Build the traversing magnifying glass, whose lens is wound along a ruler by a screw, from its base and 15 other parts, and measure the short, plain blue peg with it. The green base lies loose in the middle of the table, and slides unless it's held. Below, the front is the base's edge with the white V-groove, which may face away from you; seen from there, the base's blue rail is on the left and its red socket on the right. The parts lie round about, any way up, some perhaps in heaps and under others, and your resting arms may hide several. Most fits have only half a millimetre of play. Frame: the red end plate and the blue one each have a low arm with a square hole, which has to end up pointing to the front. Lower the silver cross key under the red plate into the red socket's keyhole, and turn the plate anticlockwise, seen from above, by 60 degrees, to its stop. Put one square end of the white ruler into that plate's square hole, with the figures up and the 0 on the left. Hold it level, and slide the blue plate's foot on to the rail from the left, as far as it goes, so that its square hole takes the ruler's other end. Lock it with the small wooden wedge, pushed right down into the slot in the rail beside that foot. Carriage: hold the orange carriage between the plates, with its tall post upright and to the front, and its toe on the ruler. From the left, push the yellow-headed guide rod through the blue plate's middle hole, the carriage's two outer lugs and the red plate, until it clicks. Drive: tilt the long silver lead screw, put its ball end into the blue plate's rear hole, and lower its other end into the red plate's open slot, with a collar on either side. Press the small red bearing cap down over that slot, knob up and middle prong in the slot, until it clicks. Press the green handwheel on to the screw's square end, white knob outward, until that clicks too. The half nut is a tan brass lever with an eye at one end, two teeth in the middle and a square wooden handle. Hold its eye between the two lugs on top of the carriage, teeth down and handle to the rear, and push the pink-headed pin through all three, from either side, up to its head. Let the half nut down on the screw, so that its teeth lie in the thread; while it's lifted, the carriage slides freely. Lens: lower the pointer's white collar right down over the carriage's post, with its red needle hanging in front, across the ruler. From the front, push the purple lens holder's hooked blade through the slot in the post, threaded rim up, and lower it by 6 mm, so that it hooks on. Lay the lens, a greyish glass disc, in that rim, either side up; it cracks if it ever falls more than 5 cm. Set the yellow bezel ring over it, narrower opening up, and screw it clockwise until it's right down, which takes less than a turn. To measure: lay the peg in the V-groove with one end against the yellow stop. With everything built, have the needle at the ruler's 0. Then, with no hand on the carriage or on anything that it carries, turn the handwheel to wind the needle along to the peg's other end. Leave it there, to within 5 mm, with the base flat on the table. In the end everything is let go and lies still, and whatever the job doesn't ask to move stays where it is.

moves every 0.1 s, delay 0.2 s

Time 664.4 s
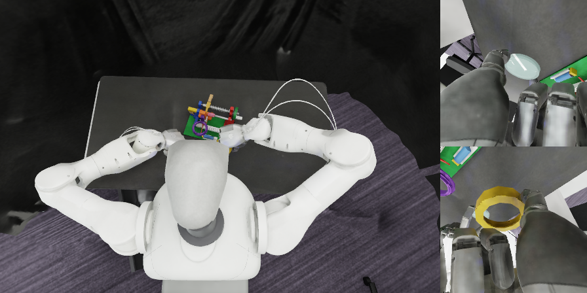C572 R509765333481598510598519499071e594676300 L466788332521596482565500576055e374715284

L506493511
L505493510501501500500
L505493511
L505492511
L505493510500501500500
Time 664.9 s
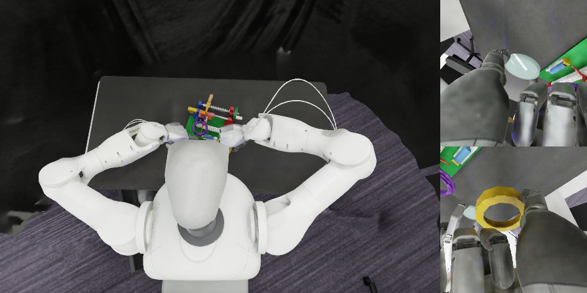C572 R509765333481598510598519499071e594676300 L469784338520596482566500575055e376715289

L505495511
L505495512500501500500
L506495512
L506496512501501500500
L506496512
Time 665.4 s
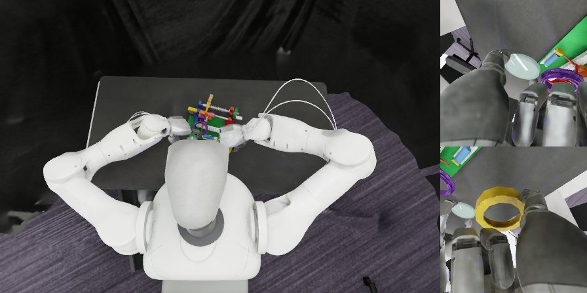C572 R509765333481598510598519499071e594676300 L471781344520596482567500574055e379714293

L505495512501502500500
L505495512
L505496511
L504498506
L503498506
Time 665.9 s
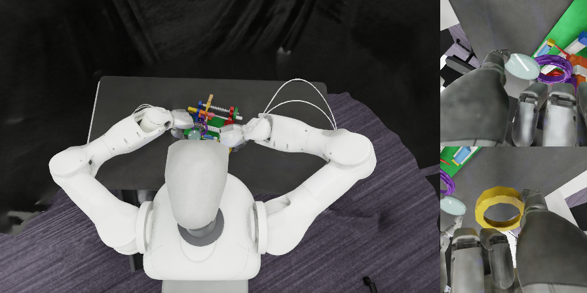C572 R509765333481598510598519499071e594676300 L474778351519597483569499572055e383714298

L504497508
L504497508500501501500
L504498508
L503498507
L503498506
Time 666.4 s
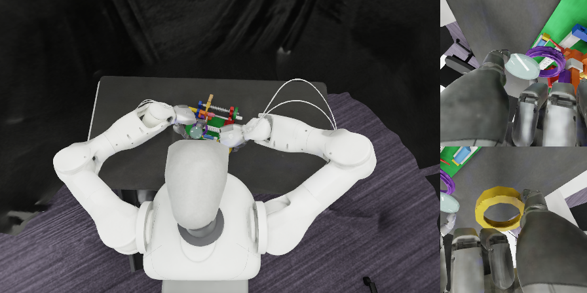C572 R509765333481598510598519499071e594676300 L476777355518597483569500572055e386714301

L503498506501501500500
L503498505
L502498504
L502499504
L502499504
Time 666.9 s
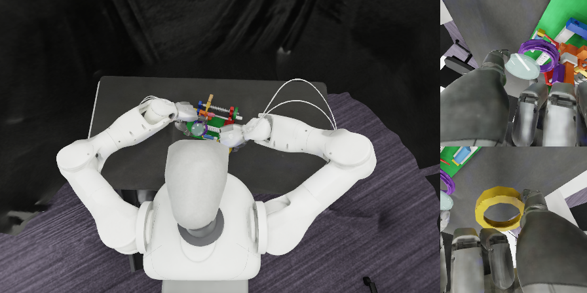C572 R509765333481598510598519499071e594676300 L477776358518597483570499571055e388714303

L502499503
L501499503
L501499503
L502499503
L502499503
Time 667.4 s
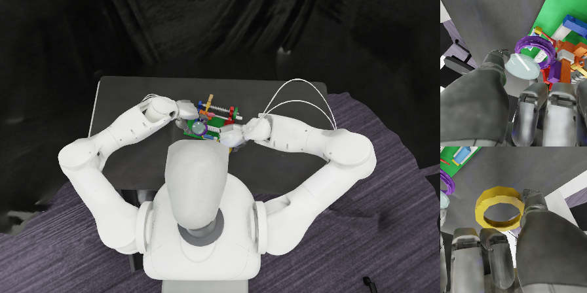C572 R509765333481598510598519499071e594676300 L478775359518597483570499571055e389714304

L501499503
L501499503500501500500
L502498503
L502499503
L501499503
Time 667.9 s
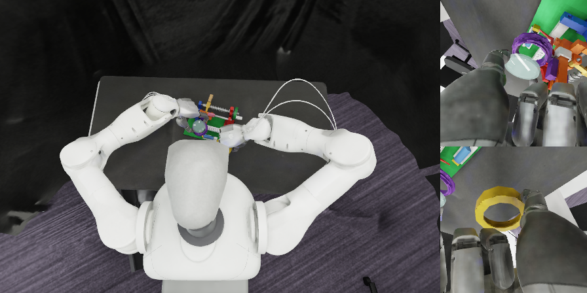C572 R509765333481598510598519499071e594676300 L479775361518597483571499571055e390713305

L501499502e502494503
Le501494502
hold
hold
hold
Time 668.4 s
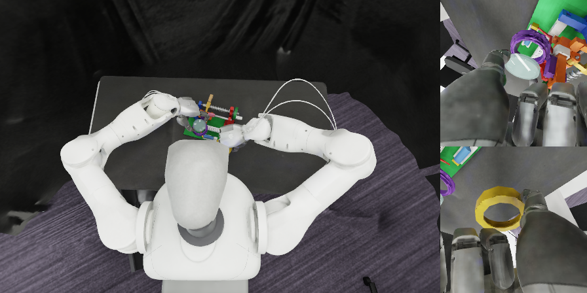C572 R509765333481598510598519499071e594676300 L479774362518597483571499571055e391712306

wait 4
L500502500
L500504500
L500505500500500501500
L500504500
L500503500
L500504500
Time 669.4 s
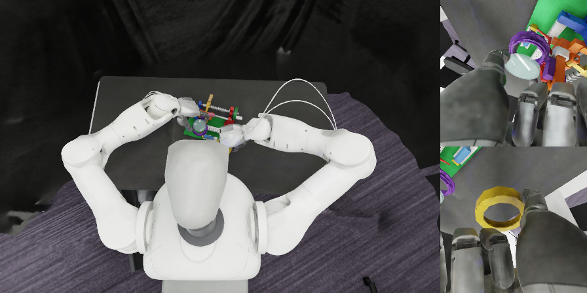C572 R509765333481598510598519499071e594676300 L480776362517597483571499571055e391712307

L501503500
L500502500501500501500
L500503500
L500504500
L500504500
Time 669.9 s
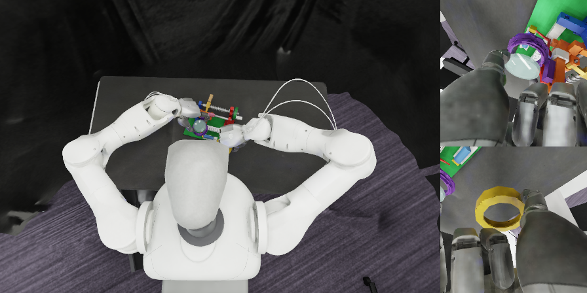C572 R509765333481598510598519499071e594676300 L480777362517597484571500571055e392713307

L500504500500500501500
L500504500
L500503500
hold
hold
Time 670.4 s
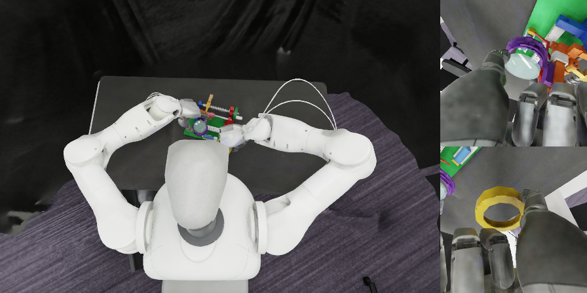C572 R509765333481598510598519499071e594676300 L480779362516597484571500571055e392713307

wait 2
L500502499
L500503499500500501500
L500504500
L500504500
L500503499
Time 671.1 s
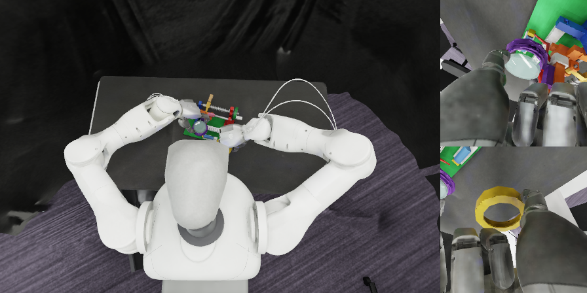C572 R509765333481598510598519499071e594676300 L480780362515598484571501571055e392714307

L500503499
L500502500
hold
hold
hold
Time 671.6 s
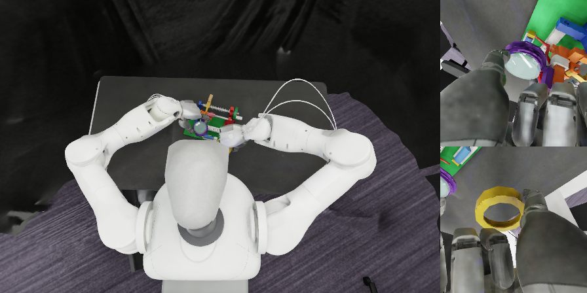C572 R509765333481598510598519499071e594676300 L480781362515598484571501571055e393714307

L500501500499500501515
L500501500499500501515
L500500500500500500508
hold
hold
hold
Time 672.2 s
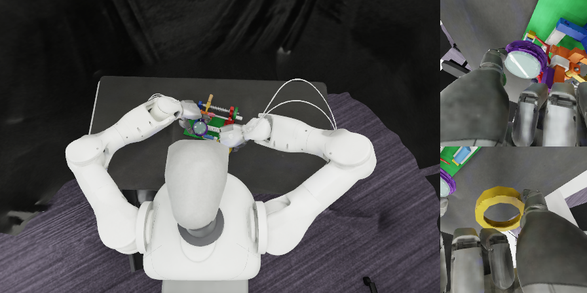C572 R509765333481598510598519499071e594676300 L480781362515598484571501571064e393714307

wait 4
L499494500
L499488501
L498486502
L498486502
L499488501
Re495493501 L500488501499499500500
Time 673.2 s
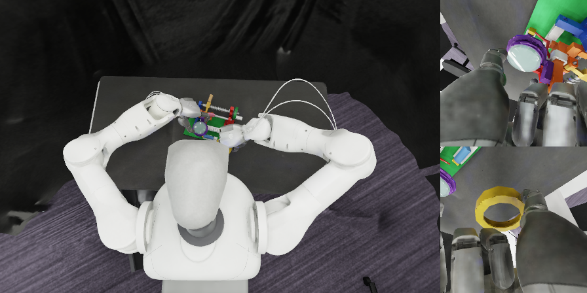C572 R509765333481598510598519499071e594676300 L479777363514598484571501571064e392712307

Re495492502 L501487502498498499500
L501486503499497499500
L501486502499497499500
L502486502498498499500
L501487502498497499500
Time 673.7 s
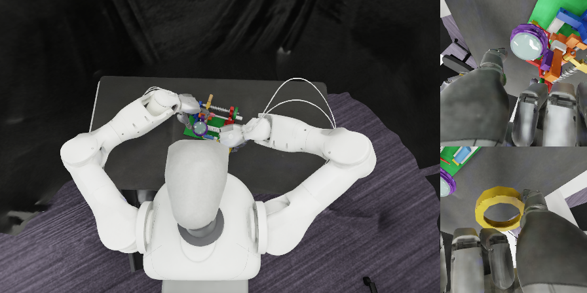C572 R509765333481598510598519499071e593675301 L480770363516597482568502573064e392710307

L502486502498497498500
Re495492502 L501486502498497499500
Re494492502 L500492502
L500493505498496499500
L500491508496493498500
